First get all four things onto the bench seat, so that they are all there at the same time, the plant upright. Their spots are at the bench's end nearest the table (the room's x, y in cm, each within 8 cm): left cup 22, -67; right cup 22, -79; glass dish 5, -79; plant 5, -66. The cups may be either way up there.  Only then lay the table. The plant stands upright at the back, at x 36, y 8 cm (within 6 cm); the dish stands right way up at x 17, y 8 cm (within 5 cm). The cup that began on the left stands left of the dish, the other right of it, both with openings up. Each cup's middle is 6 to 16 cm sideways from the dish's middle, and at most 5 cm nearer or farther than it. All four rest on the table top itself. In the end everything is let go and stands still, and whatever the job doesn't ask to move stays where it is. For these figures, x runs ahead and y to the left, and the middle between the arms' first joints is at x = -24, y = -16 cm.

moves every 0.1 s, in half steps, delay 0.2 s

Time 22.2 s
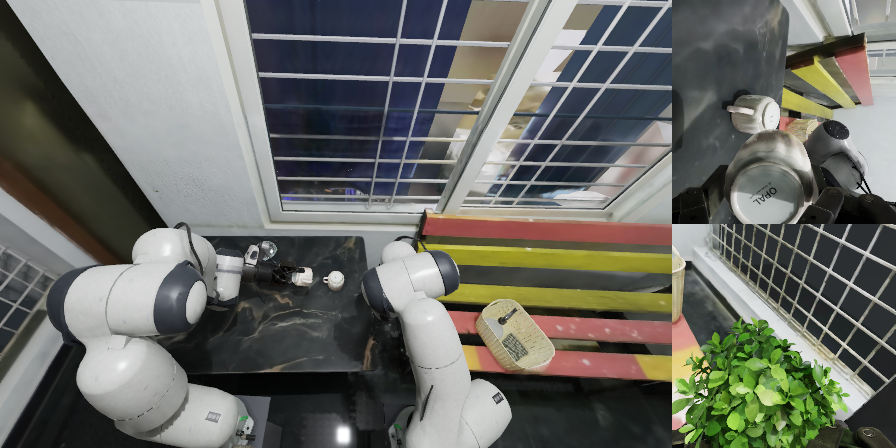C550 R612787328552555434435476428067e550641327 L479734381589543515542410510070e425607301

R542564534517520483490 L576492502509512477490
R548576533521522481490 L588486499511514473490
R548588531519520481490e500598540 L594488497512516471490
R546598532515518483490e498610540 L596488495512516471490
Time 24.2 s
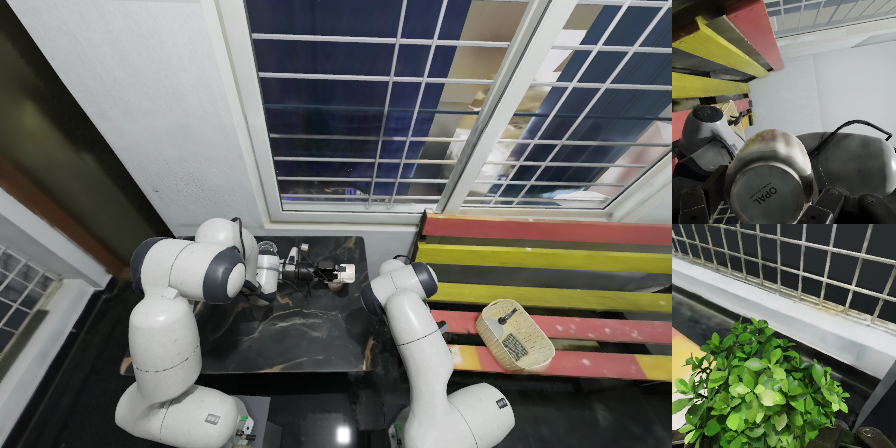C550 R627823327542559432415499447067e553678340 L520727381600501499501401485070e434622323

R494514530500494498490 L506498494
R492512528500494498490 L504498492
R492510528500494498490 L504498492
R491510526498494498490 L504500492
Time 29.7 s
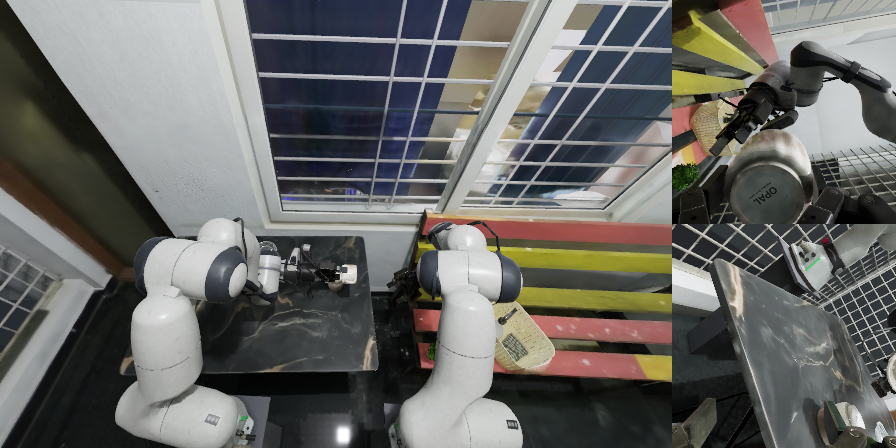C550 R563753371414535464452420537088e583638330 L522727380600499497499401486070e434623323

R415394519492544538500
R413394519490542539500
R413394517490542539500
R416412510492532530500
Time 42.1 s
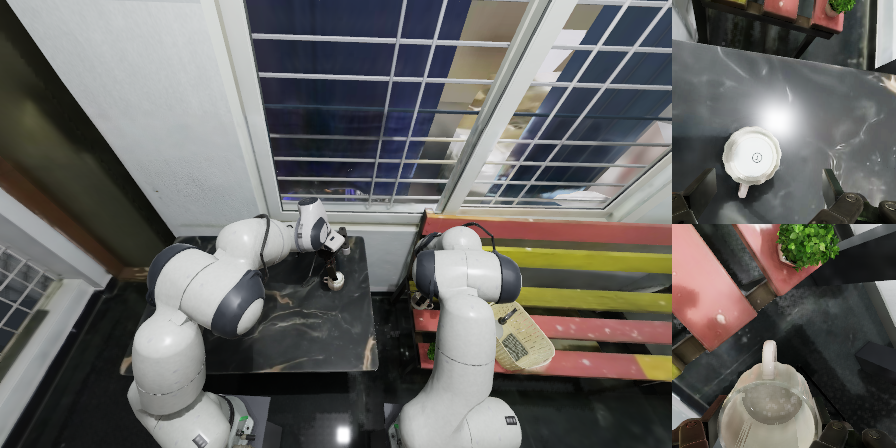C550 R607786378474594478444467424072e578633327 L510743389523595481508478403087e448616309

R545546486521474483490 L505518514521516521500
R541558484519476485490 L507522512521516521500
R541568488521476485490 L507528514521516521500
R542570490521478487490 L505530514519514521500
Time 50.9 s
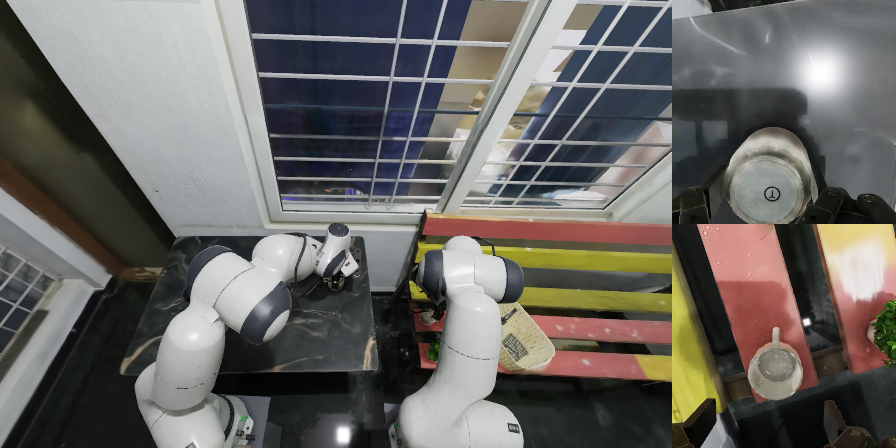C550 R625800376500600499466499406088e584638330 L511763391500600501491501400070e460623311

hold
R498482500500502502500 L500482498498498500490
R494466500498504506500 L500466498
R482430499495508514500 L506440498492492496490
R466396498491510525500 L512414497485486491490
R448378499488514535500 L522410497477478485490
R438372499486518541500 L528416502473472481490
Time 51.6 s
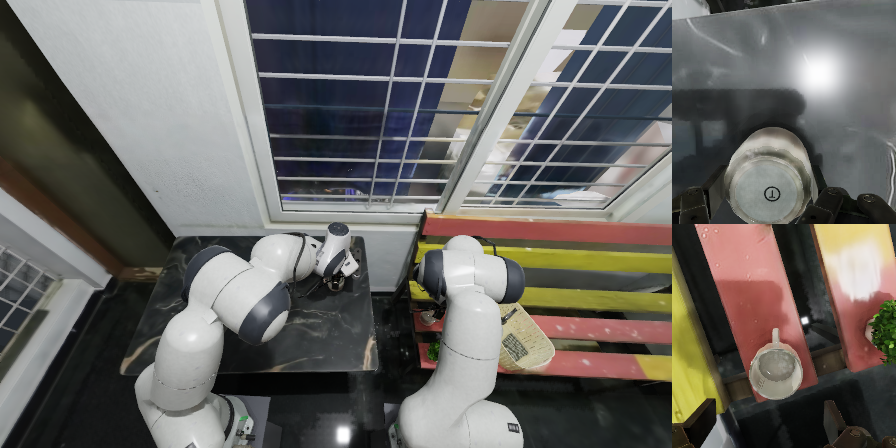C550 R625797376496600497464496407088e584635328 L511760389501600497494498400070e458622310

R446398497490514535500 L523438509477478485490
R446412495488514535500 L525454511475476483490
R441424491484516539500 L530464508471472482490
R436428493480520545500 L538466506467468478490
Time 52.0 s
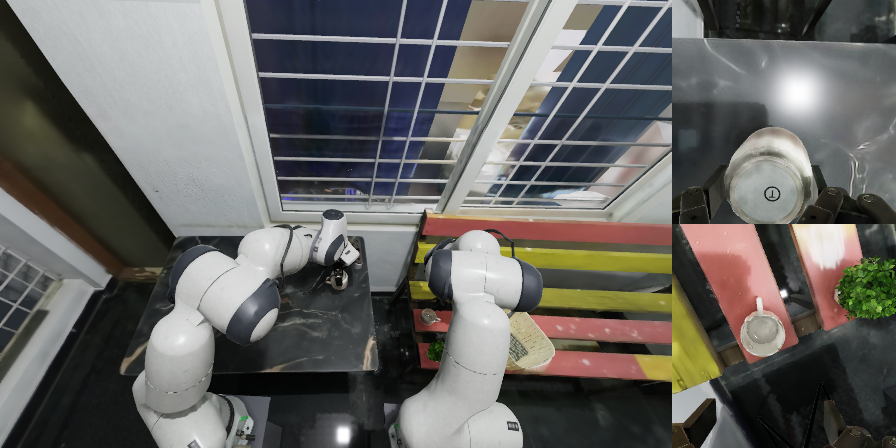C550 R618781377478597492459484410088e584627321 L514751387511598486506485401070e454619310

R438424497480520547500 L541466510465466478490
R440422501483522549500 L541470514463466478490
R438422505483522551500 L543474516463464478490
R432422510485524551500 L545476516463464478490
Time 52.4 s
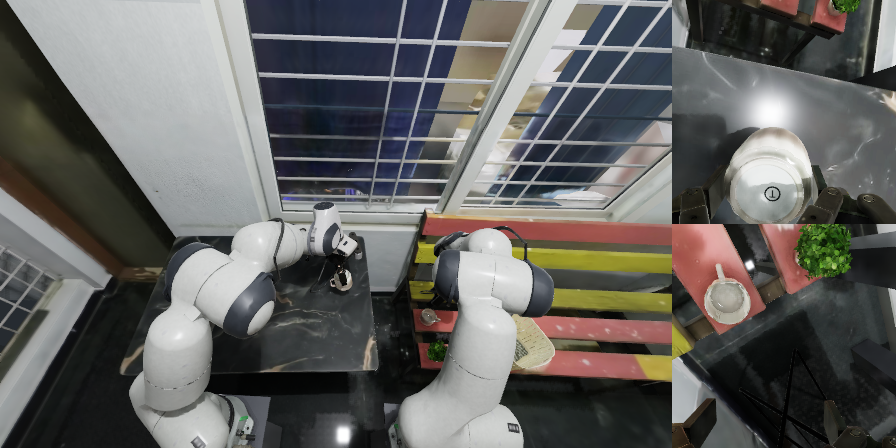C550 R610772375457589485456465418088e587625319 L519747384526593472519467407070e452620313

R427424516485524553500 L545478516461462478490
R425430520485526553500 L545476514461462480490
R425434520485526553500 L545474514459462480490
R427436522485524553500 L545472514459462480490
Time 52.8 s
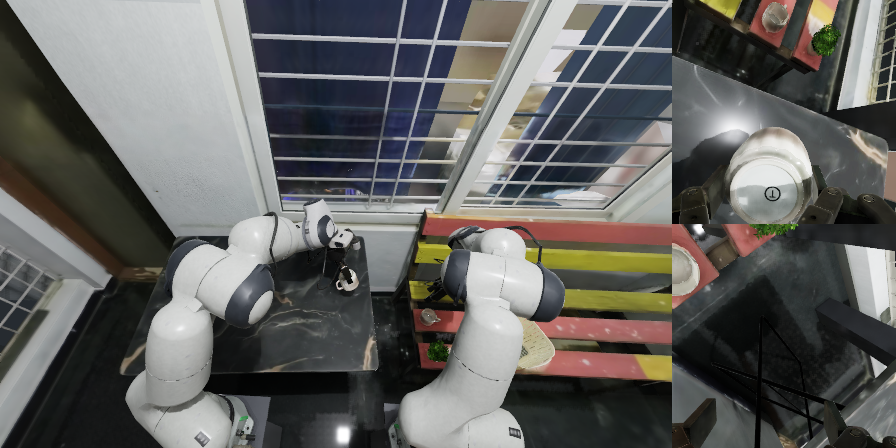C550 R603763374439577482457448426088e591626318 L523745383540584463527451417070e450622317

R429436522485524553500 L545472514459462478490
R431432524485524553500 L543472514459462478490
R431430526485526553500 L541472512459462478490
R433424526485526553500 L541472510459462478490
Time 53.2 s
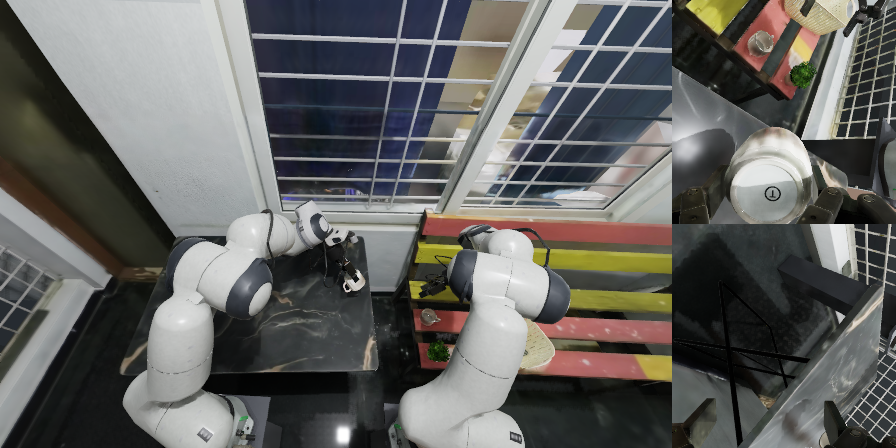C550 R593754374421559483463432437088e595628319 L529742382557571458534433434070e448625320

R433420524485526555500 L538472508459462478490
R435414524485526555500 L536470504457464478490
R437410523485526555500 L536470502457464478490
R435408524487526553500 L534468502457464478490
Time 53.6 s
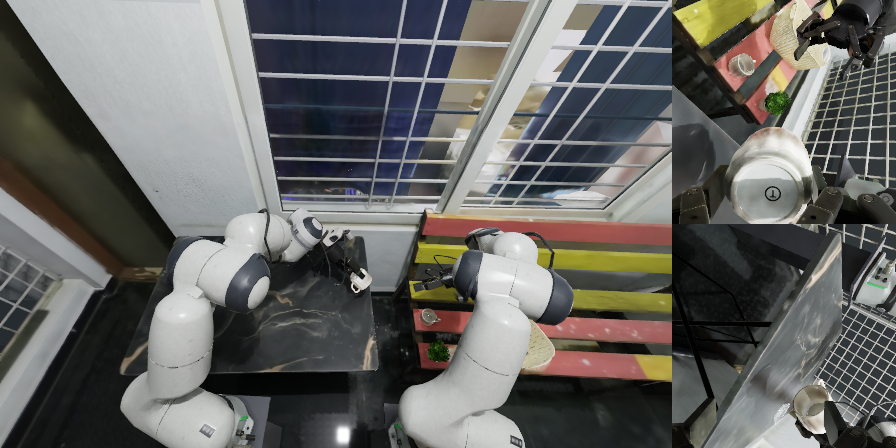C550 R583744375407534489476417450088e599630320 L536739381574553459536417457070e446627324

R433406520487526551500 L534468502457464476490
R419416516488524545500 L532466502457464476490
R415430513492520536500 L530466502461468478490
R426444510495516526500 L522470505467476482490
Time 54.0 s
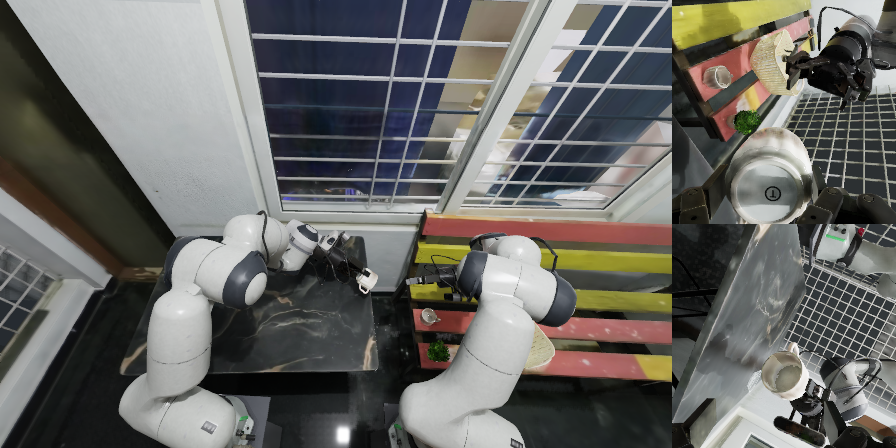C550 R574734377401511497491409459088e602632320 L541736380587536466531407480070e444627325

R432452508499512518500 L524468507467476482490
R440456507501510512500 L526464509465474480490
R454458508502510508500 L521468509471478482490
R466464510502508504500 L520468507471478482490
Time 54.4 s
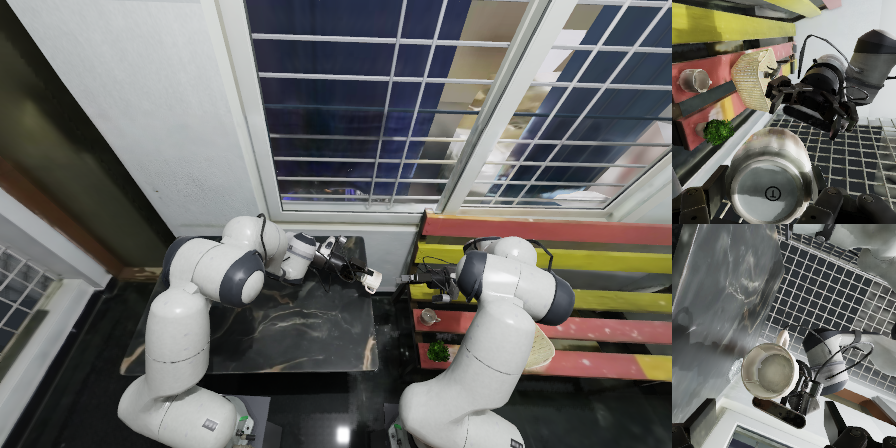C550 R566732377400502499498407462088e601632320 L544735379593526473526403496070e443627326

R476468509502508502500 L521466509469478480490
R483472511502510502500 L519466509471480482490
R485474511504510502500 L519468509473482481490
R485476511504510502500 L517468511475482483490
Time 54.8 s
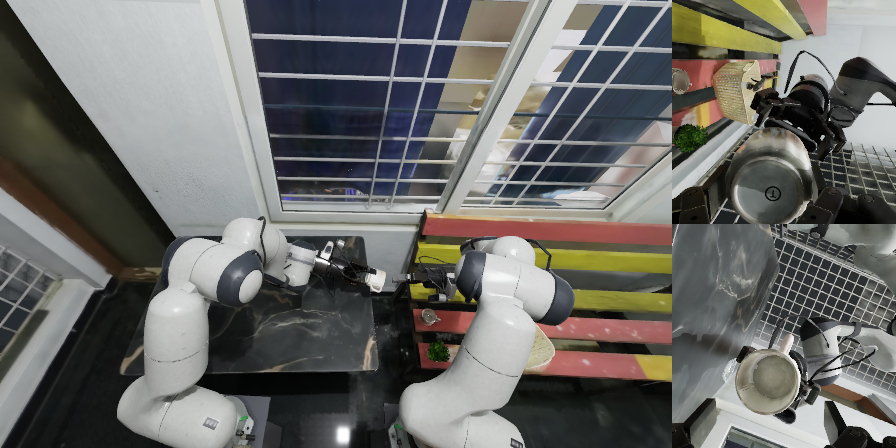C550 R563730377400501499500407463088e600631320 L548732378597516482518402510070e442627326

R486478507502508502500 L517468511475482483490
R490484503 L515468511479484483490
R494492500 L513468511479486483490
L511468513481488485490
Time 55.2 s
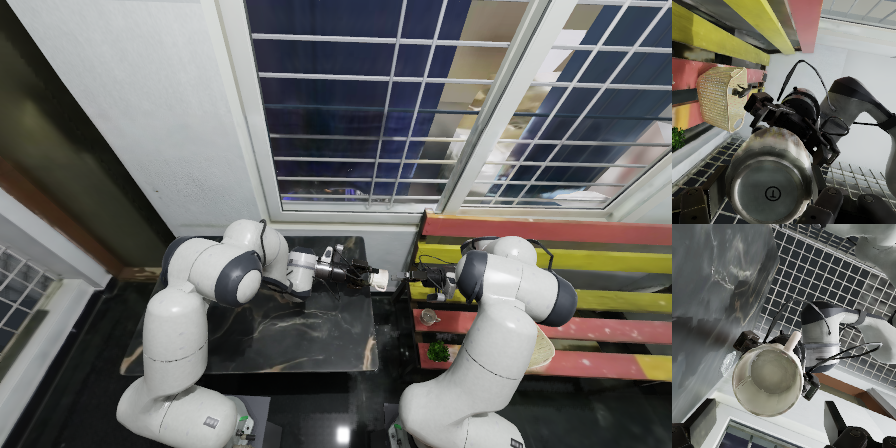C550 R562727378400500503499408462088e599629318 L550731377599509490511403521070e442627326

L507470516485492487490
R502504504 L503472516489496489490
R502504504 L501474518491498490490
R502504502 L501476518494498492490
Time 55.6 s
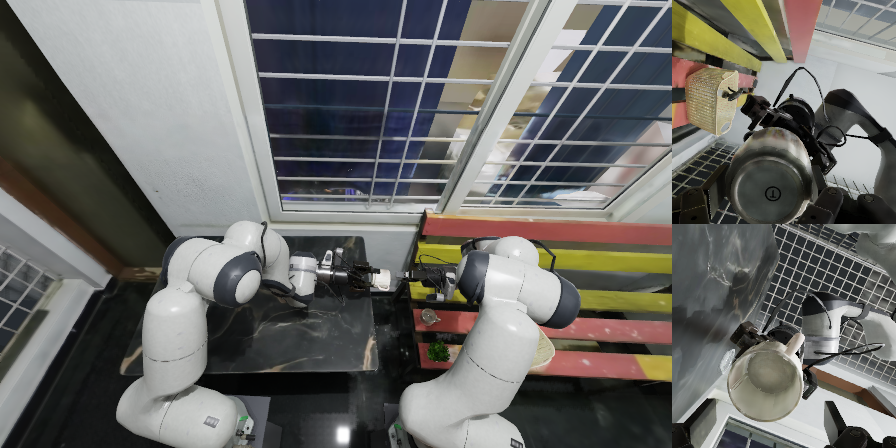C550 R561726378400500504498408462088e599627317 L552730377600505496506404528070e442627326

R502504502 L503476518494498492490
R502504502 L503476518494498492490
R502504502 L503478516496500492490
R502504502 L503486514
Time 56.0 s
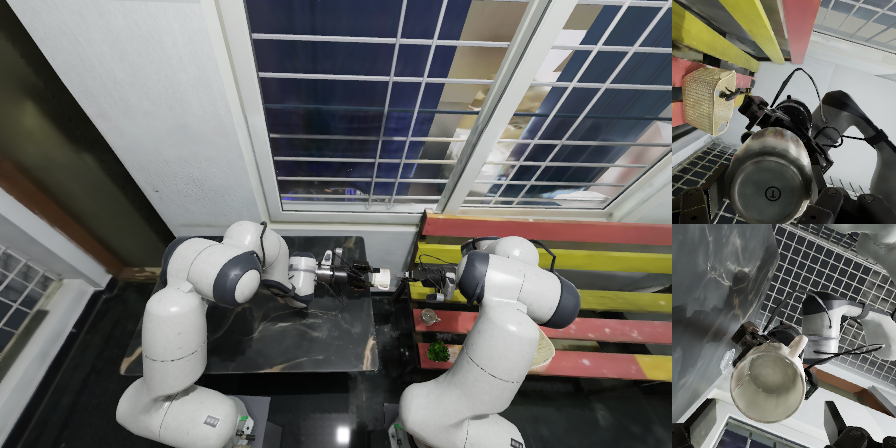C550 R561726378400500504498408462088e599627317 L552729377600503496504404529070e442627326

R502504502 L503492510
R502504502 L504500504
R502502504 L506504500
R504500504 L504506498
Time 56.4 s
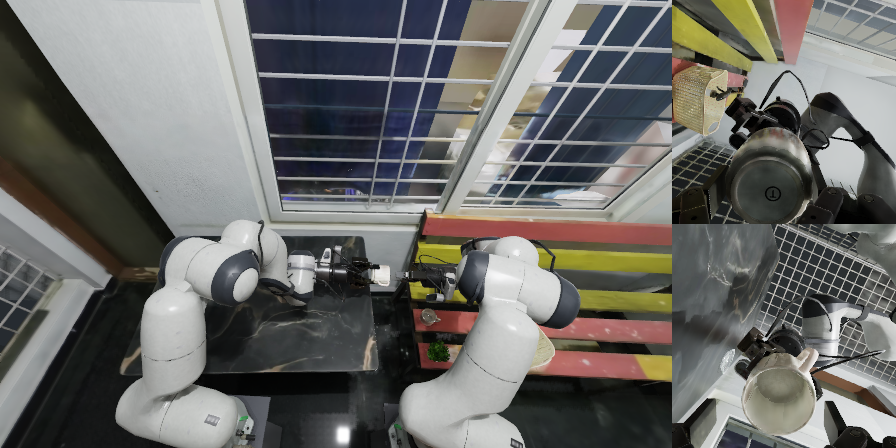C550 R561727378400500504499407462088e599627317 L551726379600501497501405531070e441627326

R504498504 L502506498
R502498502 L500506498
hold
hold
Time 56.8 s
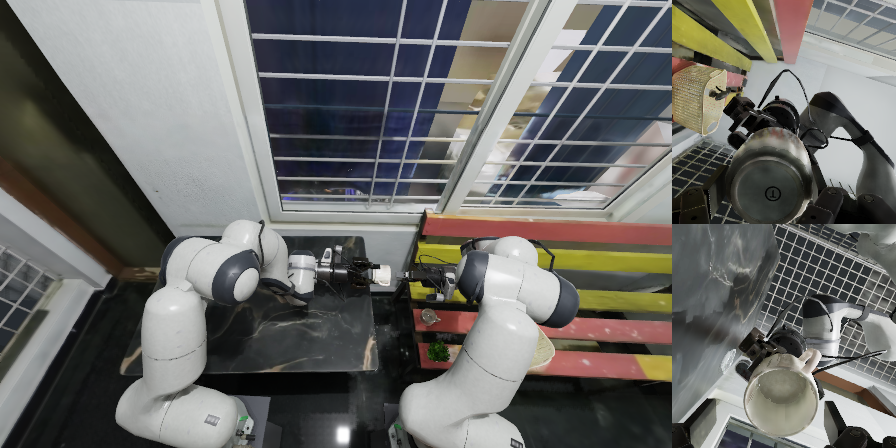C550 R561727379400500504498408462088e599628318 L552726379600500497501405531070e441628327

hold
hold
R494494498
R488492501
R476488501500498500500
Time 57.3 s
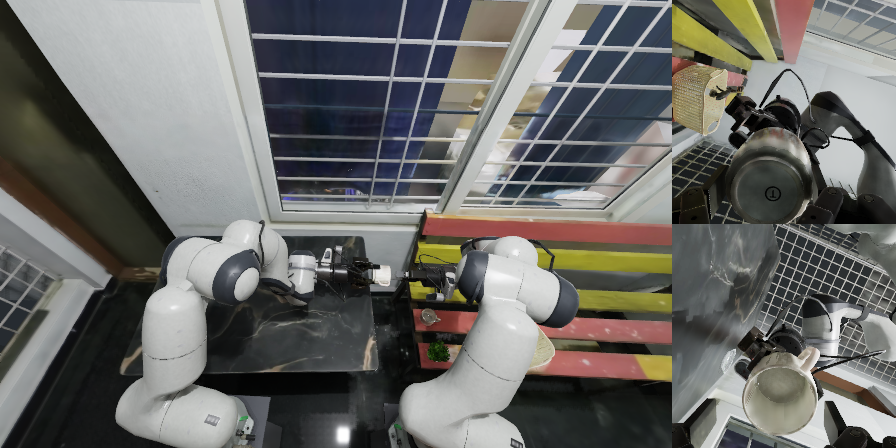C550 R561727379400500504498408462088e599628318 L552727379600500497501405531070e441628327

R468486504
R470488504
R470490502
R472494500
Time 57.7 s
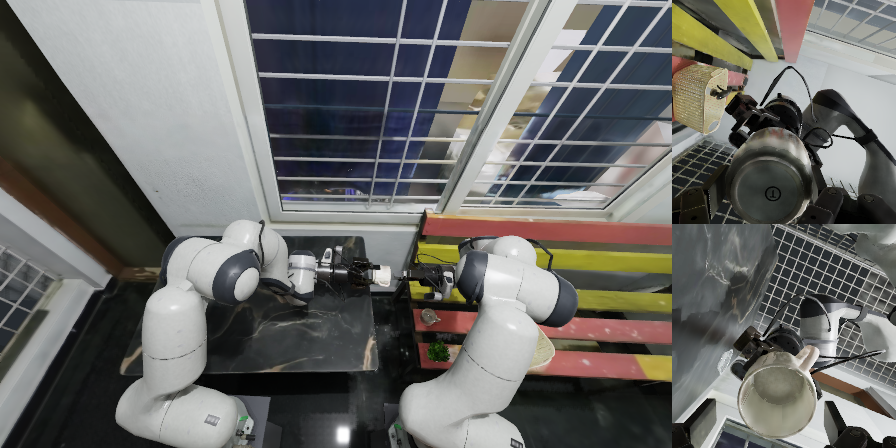C550 R559726379400499503500408461088e599628318 L552727379600500496501405531070e441628327

R472494500498502494500
R472496498498502494500
R476498495498502494500
R474498495498502494500
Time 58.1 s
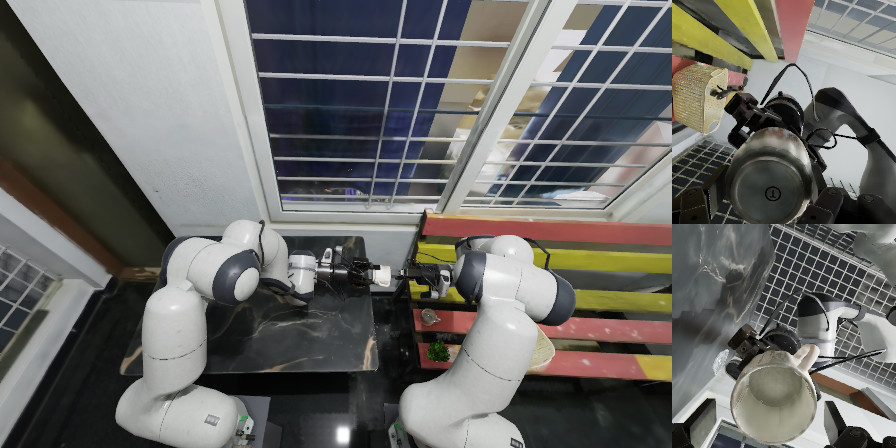C550 R556726380400498502501408461088e598628318 L552727379600500496502405531070e441628327

R474498493498504494500
R476498493496504494500
R479498491496504492500
R483498491498504492500
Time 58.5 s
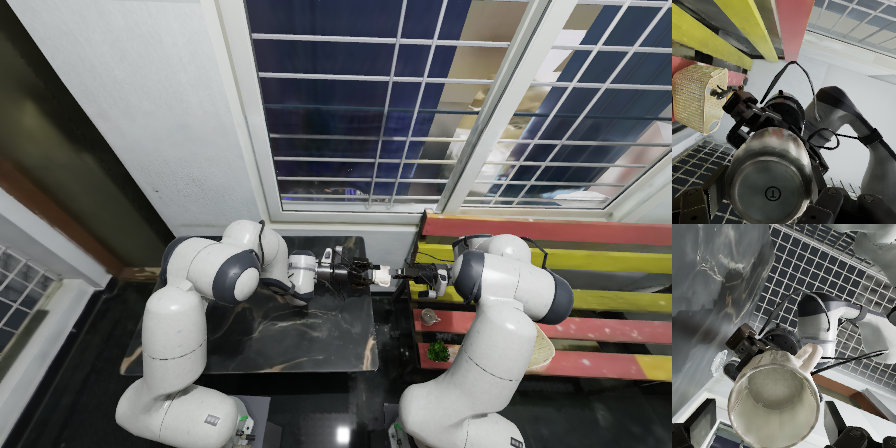C550 R554726380400497501502408461088e597628319 L552727379600500496502405531070e441628327

R486496493498504492500
R488494493498504494500
R488494493498504494500
R489494491498502494500
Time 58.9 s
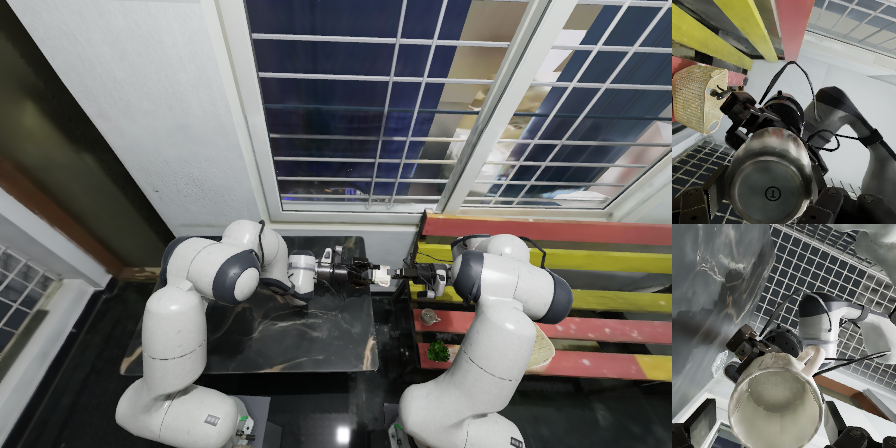C550 R553726381400498502501408461088e596627318 L552727379600500496501405531070e441628327

R492494492498502496460
R498496496498502498460
R502500498498500498460
R504502498498500500460
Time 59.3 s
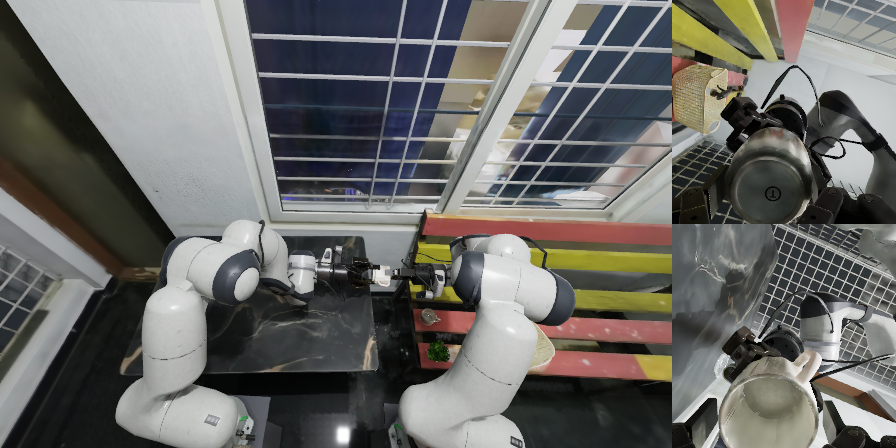C550 R551725380400501503498408461070e595625317 L552727379600500496501405531070e441628327

R504502500498500502460
R502502500498500502460
R504502500
R504502500
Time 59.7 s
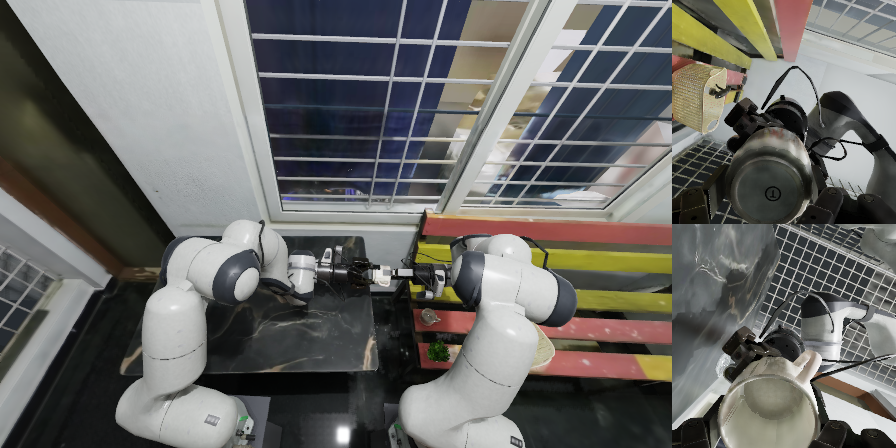C550 R551725379400501503498408461070e595624316 L552726379600500496501405531070e441628327

R504502500
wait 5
L498500504
L498500504
L498500504
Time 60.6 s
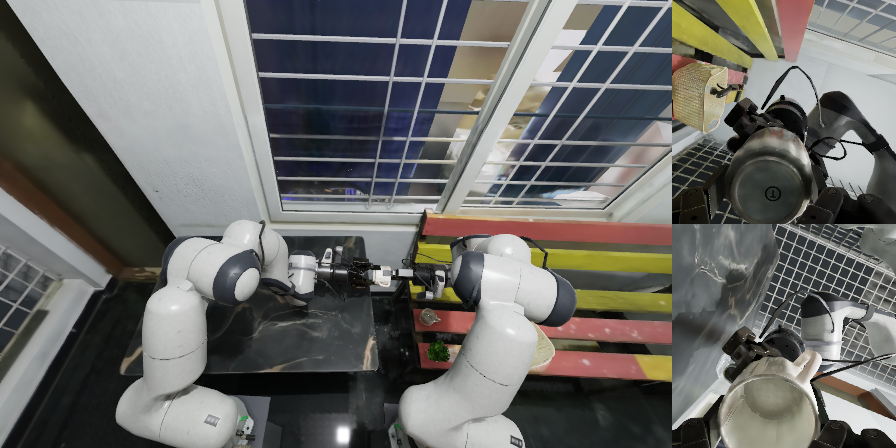C550 R551725379400500504498408462070e595625316 L552727379600501496502405531070e441628327

L498500504
L498498504
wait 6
L498500502500498500518
L498500502500498500518
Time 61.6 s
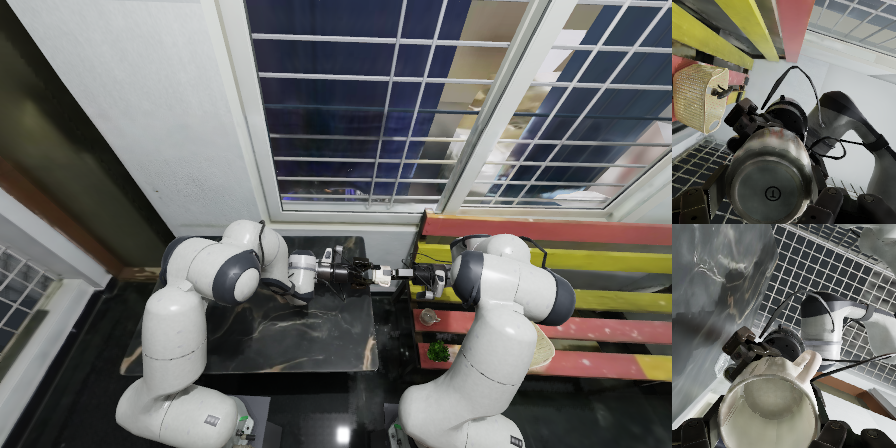C550 R551725379400500503499408462070e595625317 L552727379600501496502405531070e441628326

L498500502500498500518
L500500500498500500514
R498498500506498500490 L506498494
R494498500506498500490 L507500490494502498500
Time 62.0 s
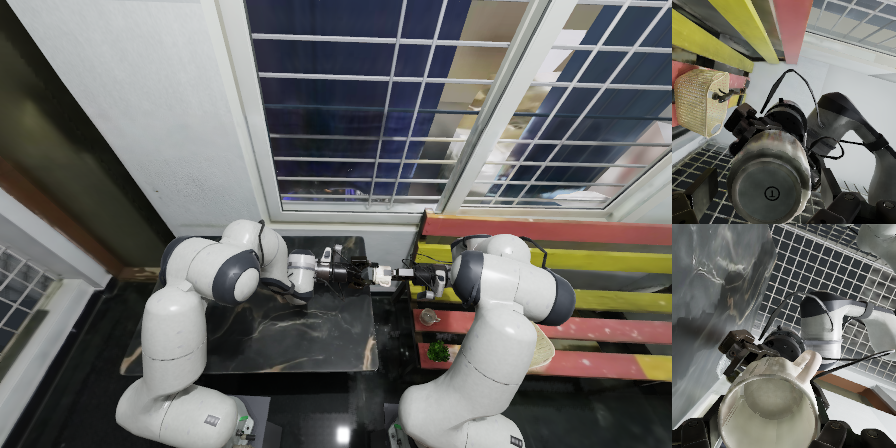C550 R552725379400500504499406465070e595625317 L551727380600502497502404528086e441628326

R494498500506498500490 L507500490494502498500
R494500498506498500490 L507500490494500498500
R494500498506498500490 L508498492494500498500
R494500498 L506498496
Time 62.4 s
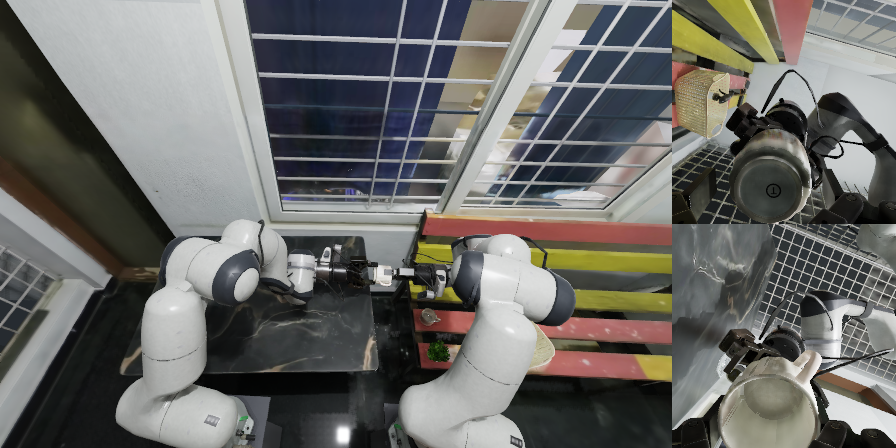C550 R552725380400500504499407464070e595625317 L551727380600502497503404528087e441627326

R496502498
hold
R516504497 L482500505
R534504496 L466500504
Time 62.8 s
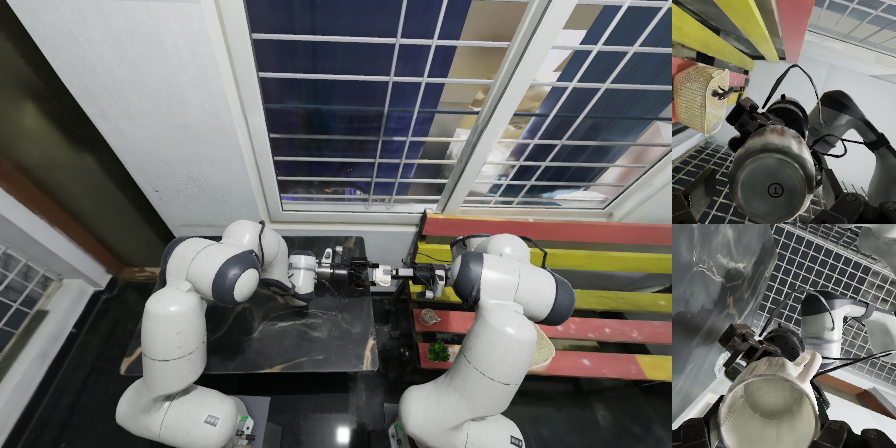C550 R551725380400500503499407462070e595625317 L552727378600501496502405530087e441627326

R558516495502498492490 L436496503500500502500
R576524496503496488490 L410490503502502504500
R582530496503494486490 L400484497502504506500
R580540498505492482490 L391478490505506512500
